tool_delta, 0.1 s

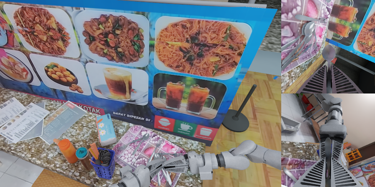R 95 860 359, -98 21 0, -18 -84 51, 10. L 83 876 383, 74 33 59, -1 -86 50, 10. Camera 1029, -2 70 71, 100 3 0

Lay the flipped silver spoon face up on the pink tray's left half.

R500500500500500500490 L500500500500500500490
